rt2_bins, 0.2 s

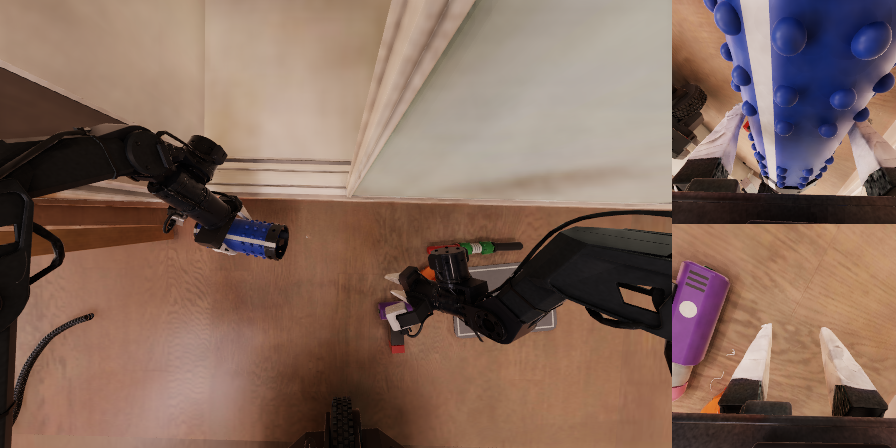R 182 -140 84, -10 47 -87, 90 43 13, 38. L 320 229 137, -51 -19 -84, 86 -20 -47, 76. Camera 357 7 605, -3 0 -100, -1 -100 0

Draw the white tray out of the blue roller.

0 130 149 126 147 136 119 163 128 128 128 128 128 128 165
